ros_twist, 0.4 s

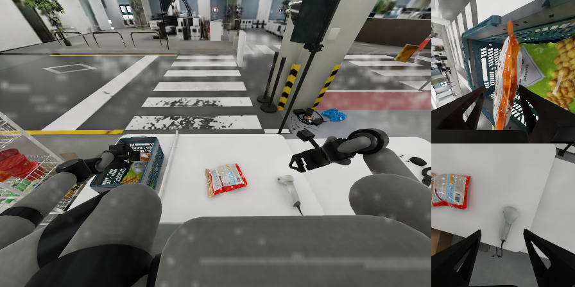R 401 -287 222, 39 13 -91, 31 -95 -1, 79. L 504 475 153, 67 -10 -74, -74 -4 -67, 63. Base. Camera 65 60 674, 71 -1 -71, -1 -100 0

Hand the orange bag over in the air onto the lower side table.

right_twist: {linear: {x: 0.000, y: 0.000, z: 0.000}, angular: {x: 0.00, y: 0.00, z: 0.00}}
right_gripper: {position: 0.080}
left_twist: {linear: {x: -0.015, y: -0.009, z: -0.016}, angular: {x: 0.00, y: -0.01, z: 0.01}}
left_gripper: {position: 0.048}
cmd_vel: {linear: {x: 0.000, y: 0.000}, angular: {z: 0.000}}
